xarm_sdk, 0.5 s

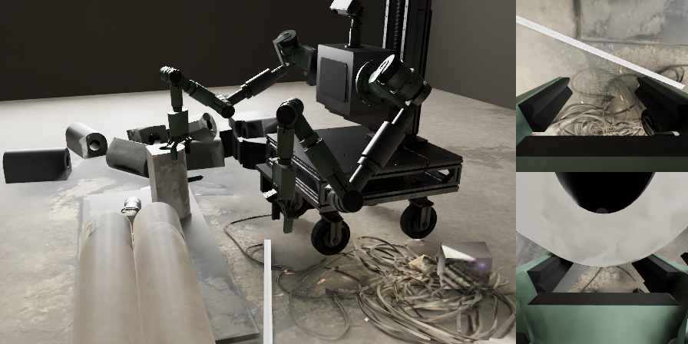R 553 -302 295, -3 1 -100, -77 -64 2, 75. L 419 448 303, 3 -1 -100, 0 -100 1, 75. Camera 938 1676 956, -32 -88 -34, -94 34 0
right.set_servo_cartesian([553.4, -302.0, 294.7, 179.1, 1.2, -50.1])
right.set_gripper_position(850)
left.set_servo_cartesian([418.8, 448.0, 302.7, 179.6, -1.5, 0.1])
left.set_gripper_position(850)

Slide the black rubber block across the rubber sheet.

right.set_servo_cartesian([578.1, -298.6, 300.9, 179.7, 0.4, -57.2])
